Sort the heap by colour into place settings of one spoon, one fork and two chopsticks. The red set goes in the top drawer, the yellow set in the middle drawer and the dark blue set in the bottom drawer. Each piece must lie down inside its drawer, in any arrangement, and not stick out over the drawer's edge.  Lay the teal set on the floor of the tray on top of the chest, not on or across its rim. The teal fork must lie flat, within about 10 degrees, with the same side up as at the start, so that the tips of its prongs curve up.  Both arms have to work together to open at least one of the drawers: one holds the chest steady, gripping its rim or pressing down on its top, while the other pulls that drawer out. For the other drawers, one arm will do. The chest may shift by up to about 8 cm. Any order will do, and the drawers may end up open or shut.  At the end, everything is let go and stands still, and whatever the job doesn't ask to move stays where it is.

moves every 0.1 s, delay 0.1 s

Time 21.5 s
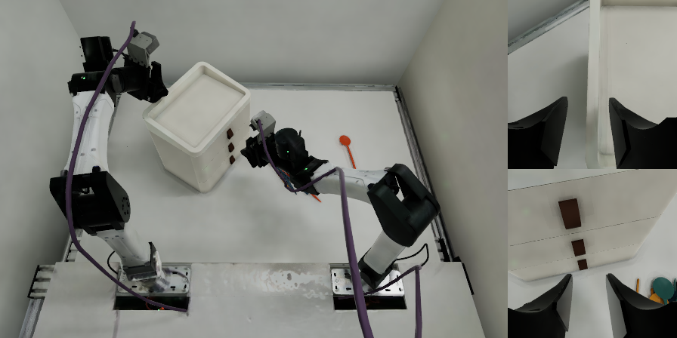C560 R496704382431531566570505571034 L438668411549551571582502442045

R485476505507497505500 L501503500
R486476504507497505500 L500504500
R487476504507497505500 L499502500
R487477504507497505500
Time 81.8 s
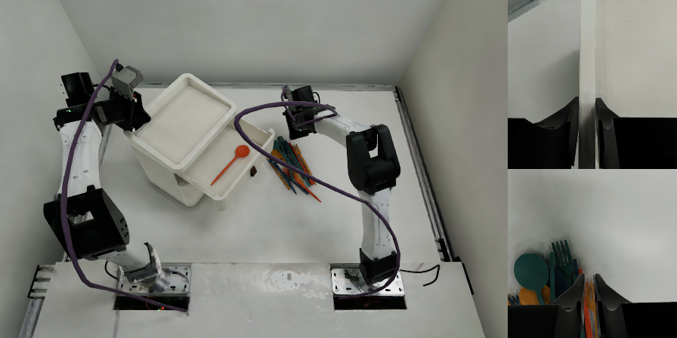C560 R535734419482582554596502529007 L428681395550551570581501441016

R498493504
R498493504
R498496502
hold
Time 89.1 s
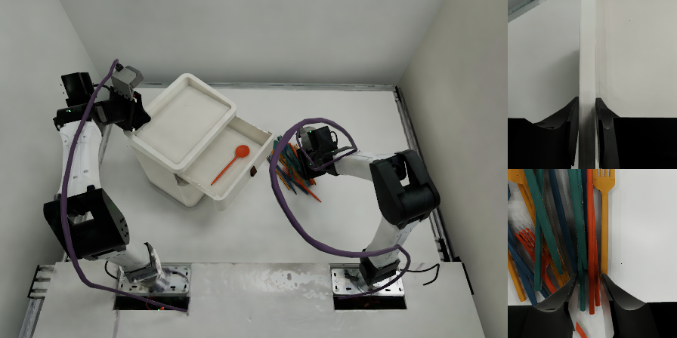C560 R546740384480585549594502535021 L428681395550551570581501441016

R499482502
R499475502
R500473499505500502500
R502472495508500503500
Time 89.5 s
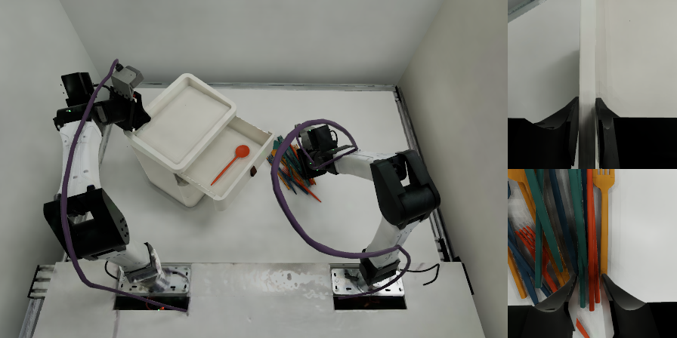C560 R546739383480585548594502535021 L428681395550551570581501441016

R504477491509500504493
R506486486508500504493
R505494489505500503495
R503497494504500502500
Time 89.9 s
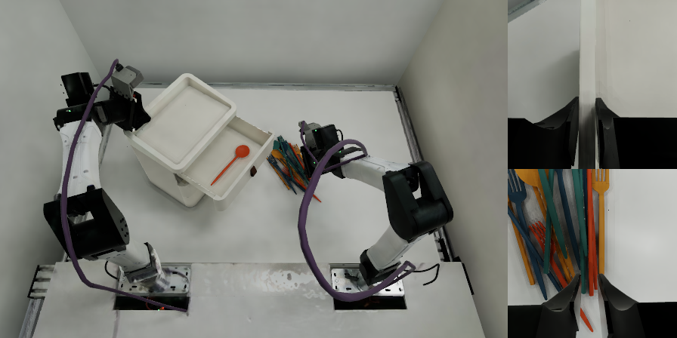C560 R547732381478581554593502535015 L428681395550551570581501441016

R500496499504500502500
R500496500503500502500
R501497499503500502500
R501497499503500502500
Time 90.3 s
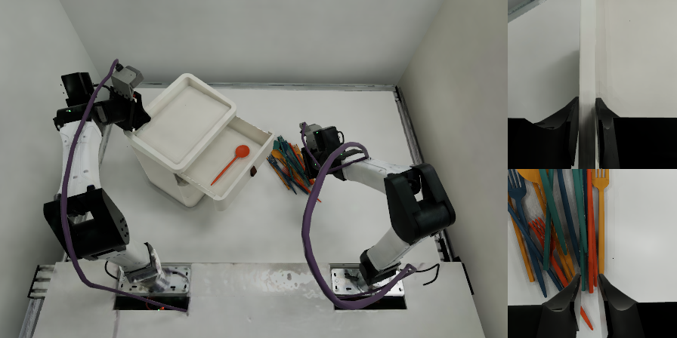C560 R547732381478581554593502536015 L428681395550551570581501441016

R501497499
R500497500
R499497501
R500500501
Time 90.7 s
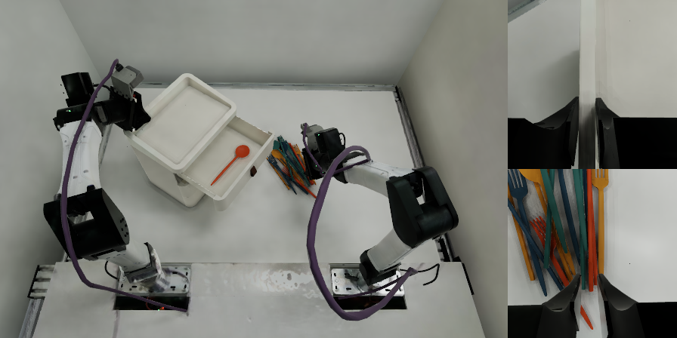C560 R547731381477579556593502536015 L428681395550551570581501441016

hold
R501502499
R500501499
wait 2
R493501503501496500506
R485501508503493501506
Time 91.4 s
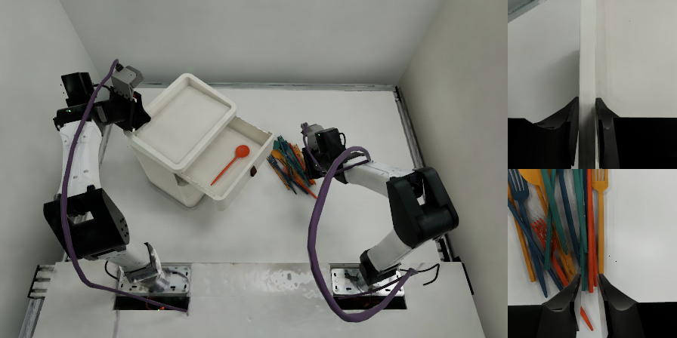C560 R547731381476579557593502536015 L428681395550551570581501441016

R479500512505490502505
R476500515506489502500
R475501515506488501500
R477499515506489501500
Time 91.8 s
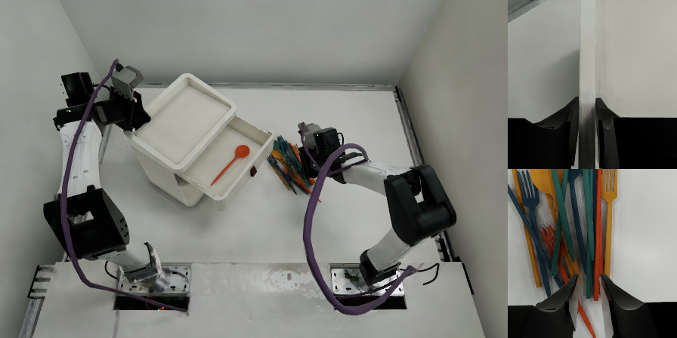C560 R544732382472577558592503540020 L428681395550551570581501441016

R480496515506490501500
R481494516506491501491
R482493516506492501491
R481493516506492501493
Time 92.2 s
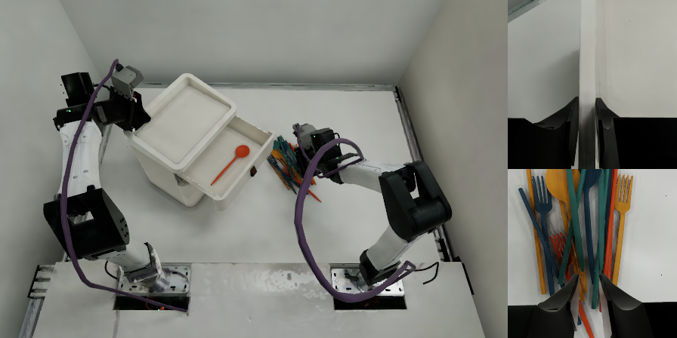C560 R541733383468575558589503546015 L428681395550551570581501441016

R482495515505492501500
R483495514505493501500
R486495513504494501500
R488495511504495500500
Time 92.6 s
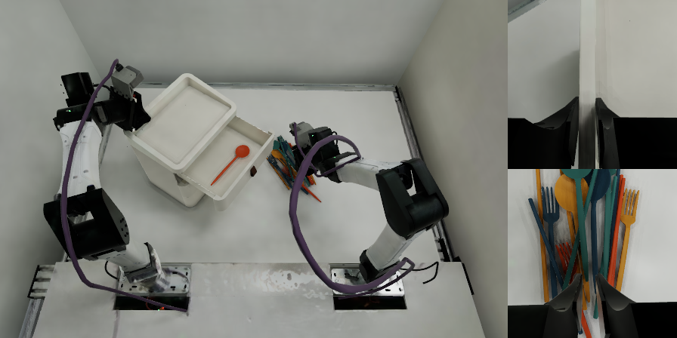C560 R538732385465573558587503549012 L428681395550551570581501441016

R489495510503496500500
R490495510503496500500
R490496509503496500500
R491496508502496500500
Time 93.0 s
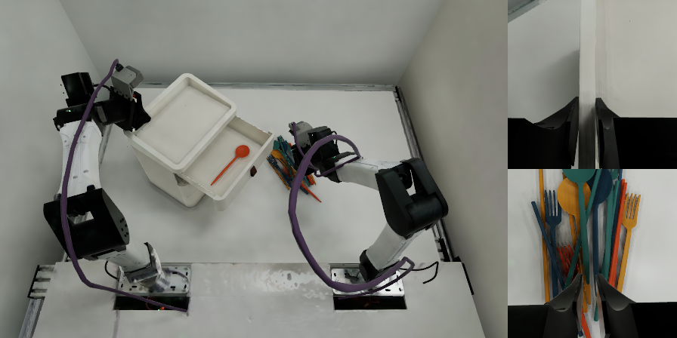C560 R538732386464572559586503550012 L428681395550551570581501441016

R492497507502497500500
R495497504
R498499502
hold
